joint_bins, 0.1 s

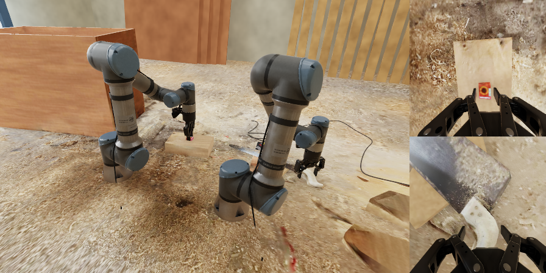R joints -112 -103 -129 -38 90 -56, 360 -590 9, 0 -1 -100, 57 -82 0, 87. L joints -103 -91 -127 -52 90 -112, 374 77 85, 0 0 -100, 99 14 0, 47. Camera -758 -504 791, 80 34 -48, 39 -92 0

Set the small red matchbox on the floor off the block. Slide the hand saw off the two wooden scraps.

128 128 128 128 128 128 243 128 128 128 128 128 128 130
